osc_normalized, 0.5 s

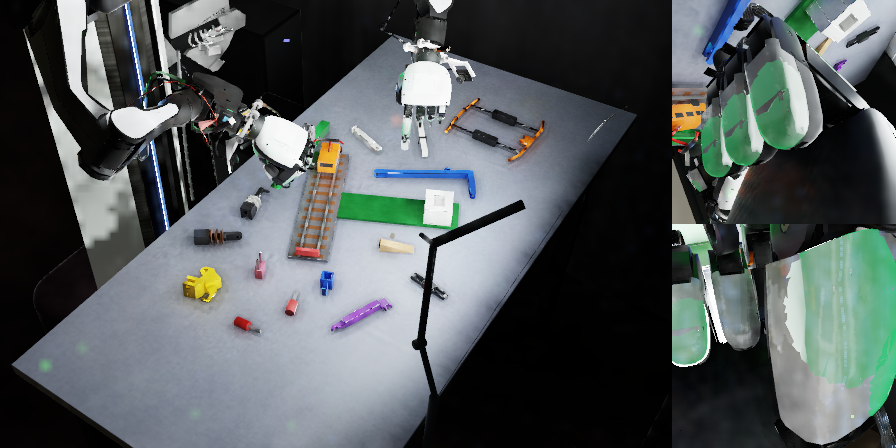R 259 53 41, -15 61 -78, -98 -19 4, 17, tips 35 92 71, 35 50 76, 22 75 8, 38 73 -4, 53 71 -16. L 397 282 73, -51 -13 -85, 55 -81 -21, 95, tips 20 -133 80, 21 -12 85, 19 -74 16, 36 -73 4, 52 -73 -7. Camera 999 -866 1044, -40 59 -70, 83 56 0

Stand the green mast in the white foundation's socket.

[0.029, -0.037, 0.002, 0.009, 0.009, 0.042, 0.84, 0.000, 0.000, 0.000, 0.000, 0.000, 0.000, 0.000, 0.000, 0.000, 0.000, 0.000, 0.000, 0.000, 0.000, 0.000, 0.000, 0.000, 0.000, 0.000, 0.000, 0.000, -1.00, 0.000, 0.000, 0.000, 0.000, 0.000, 0.000, 0.000, 0.000, 0.000, 0.000, 0.000, 0.000, 0.000, 0.000, 0.000]
